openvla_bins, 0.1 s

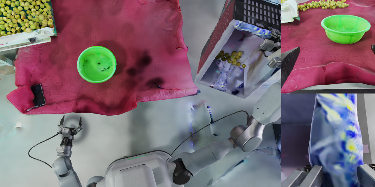R 592 -322 1012, -20 -84 50, 15 -53 -84, 13. L -419 137 1298, 6 -90 42, 100 7 1, 101. Camera 1843, 2 -16 -99

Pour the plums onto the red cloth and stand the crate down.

109 126 117 127 127 122 0 128 128 128 128 128 128 255
